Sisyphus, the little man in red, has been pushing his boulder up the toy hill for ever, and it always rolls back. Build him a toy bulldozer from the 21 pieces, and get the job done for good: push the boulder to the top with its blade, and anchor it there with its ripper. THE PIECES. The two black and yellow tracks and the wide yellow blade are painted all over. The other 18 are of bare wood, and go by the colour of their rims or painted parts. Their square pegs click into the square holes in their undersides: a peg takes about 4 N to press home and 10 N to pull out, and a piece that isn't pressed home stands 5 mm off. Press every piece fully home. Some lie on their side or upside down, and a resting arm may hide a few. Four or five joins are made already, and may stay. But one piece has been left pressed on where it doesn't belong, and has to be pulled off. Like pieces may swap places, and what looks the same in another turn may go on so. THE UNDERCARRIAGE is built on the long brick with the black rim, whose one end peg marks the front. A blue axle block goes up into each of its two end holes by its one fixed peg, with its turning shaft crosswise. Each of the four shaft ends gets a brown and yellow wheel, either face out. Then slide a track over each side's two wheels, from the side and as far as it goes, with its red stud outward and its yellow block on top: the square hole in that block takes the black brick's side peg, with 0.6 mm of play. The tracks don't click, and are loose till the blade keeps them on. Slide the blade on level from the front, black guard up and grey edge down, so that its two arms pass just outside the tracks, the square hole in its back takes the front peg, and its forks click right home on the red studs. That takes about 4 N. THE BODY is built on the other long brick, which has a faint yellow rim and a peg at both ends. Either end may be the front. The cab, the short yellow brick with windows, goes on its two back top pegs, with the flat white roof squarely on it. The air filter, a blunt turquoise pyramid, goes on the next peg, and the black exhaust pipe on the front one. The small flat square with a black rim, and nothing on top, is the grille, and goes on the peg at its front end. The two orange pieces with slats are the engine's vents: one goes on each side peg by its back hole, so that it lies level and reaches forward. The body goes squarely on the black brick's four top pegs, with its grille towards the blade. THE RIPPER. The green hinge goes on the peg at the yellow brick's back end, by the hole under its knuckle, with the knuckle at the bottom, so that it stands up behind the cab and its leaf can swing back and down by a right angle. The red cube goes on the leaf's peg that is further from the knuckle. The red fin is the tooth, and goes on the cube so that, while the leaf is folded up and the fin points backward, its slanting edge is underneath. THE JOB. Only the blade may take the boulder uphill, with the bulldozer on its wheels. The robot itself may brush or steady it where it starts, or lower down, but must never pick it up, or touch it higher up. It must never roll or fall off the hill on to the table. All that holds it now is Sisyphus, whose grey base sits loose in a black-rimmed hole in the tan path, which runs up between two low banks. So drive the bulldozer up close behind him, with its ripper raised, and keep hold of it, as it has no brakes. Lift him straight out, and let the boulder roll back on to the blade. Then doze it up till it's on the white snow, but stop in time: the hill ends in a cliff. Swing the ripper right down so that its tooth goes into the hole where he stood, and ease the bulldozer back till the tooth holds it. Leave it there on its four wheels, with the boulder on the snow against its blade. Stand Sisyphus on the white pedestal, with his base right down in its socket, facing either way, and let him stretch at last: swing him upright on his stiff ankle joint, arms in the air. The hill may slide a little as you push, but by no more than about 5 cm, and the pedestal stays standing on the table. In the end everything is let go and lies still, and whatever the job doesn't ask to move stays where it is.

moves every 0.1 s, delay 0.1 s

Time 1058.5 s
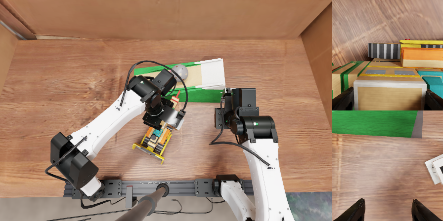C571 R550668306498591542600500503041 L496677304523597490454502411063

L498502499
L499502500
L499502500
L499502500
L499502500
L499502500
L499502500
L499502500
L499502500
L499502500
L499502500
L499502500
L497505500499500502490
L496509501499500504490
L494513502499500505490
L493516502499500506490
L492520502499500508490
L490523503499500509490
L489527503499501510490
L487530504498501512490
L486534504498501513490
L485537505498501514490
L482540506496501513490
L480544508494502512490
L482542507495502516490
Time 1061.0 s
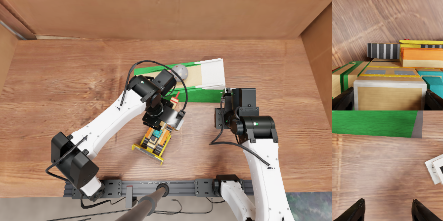C571 R550668306498591542600500503041 L495677303523597488454500411063

L486541506496502521490
L486540502500502521490
L483539495504501520490
L478539494503501515490
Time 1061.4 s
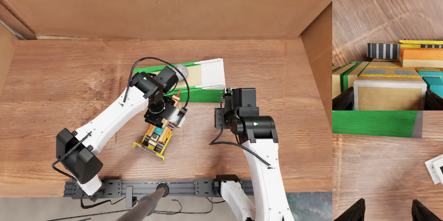C571 R550668306498591542600500503041 L497677306522597489454501411063

L475541495501501511490
L476543497495501514490
L479544499491501518490
L487525497493501511490
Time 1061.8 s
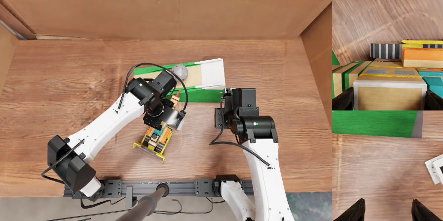C571 R550668306498591542600500503041 L496677305525597494454507411063

L495508494494501504490
L496507493495501503490
L498503494496500501490
L499503497
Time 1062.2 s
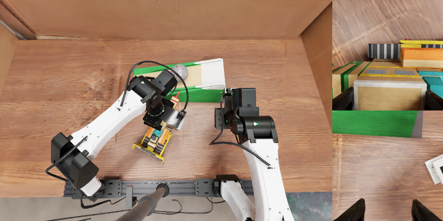C571 R550668306498591542600500503041 L496677304523597490454502411063

L500503499
L499503499
L499503499
L500503499
L499503499
L499503499
L499503499
L499503499
L499503499
L499503499
L499503499
L499503499
L498506500499500503490
L496510500499500504490
L495513501499500505490
L493516502499500507490
L492520503499500508490
L491523503499500510490
L489526504499500511490
L487529504500500513490
L486533505500500514490
L485536505500500515490
L482539506497500514490
L479543508494500512490
L482543508494500518490
